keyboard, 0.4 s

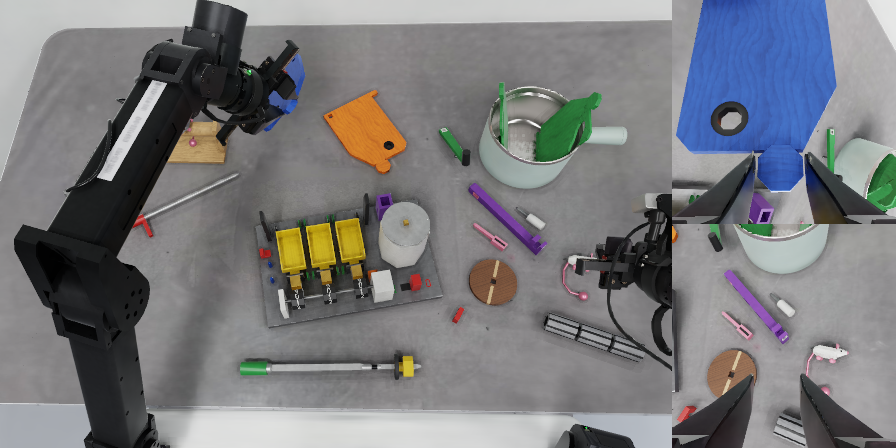R 333 651 252, -9 80 60, 99 12 -1, 26. L -96 664 503, 41 81 42, 67 -58 46, 26. Camera 866, -3 91 41, 100 3 0

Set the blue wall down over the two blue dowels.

L> d13 r27 s34 k10 q9 l8 x26
